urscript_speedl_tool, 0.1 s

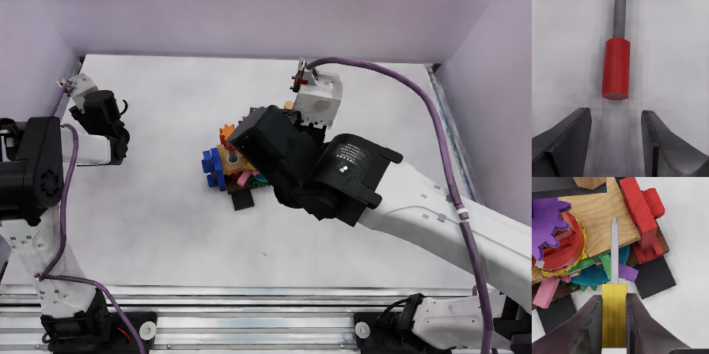R 60 454 295, 8 53 85, 99 4 -12, 13. L -434 670 509, -65 33 68, 72 0 69, 29. Camera 704, 3 89 46, 100 -3 0

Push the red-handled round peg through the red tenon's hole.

speedl(in_tool([0.014, -0.081, -0.040, 0.20, 0.03, -0.07]), a=5) # right
rq_move(255) # right
speedl(in_tool([0.000, 0.000, 0.000, 0.00, 0.00, 0.00]), a=5) # left
rq_move(169) # left
